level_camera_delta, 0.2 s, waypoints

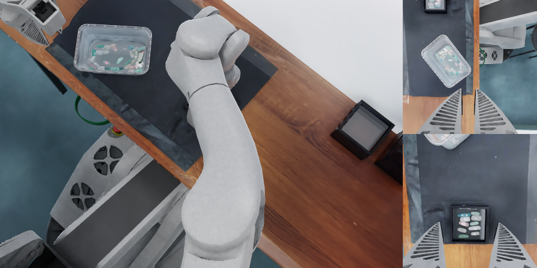R 23 1064 350, 0 100 0, 67 0 74, 118. L -304 920 448, 3 100 2, -66 3 -75, 27. Camera 1097, 0 97 25, 100 0 0

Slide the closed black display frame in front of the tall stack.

R500507499500501499501 L500500500500500500501
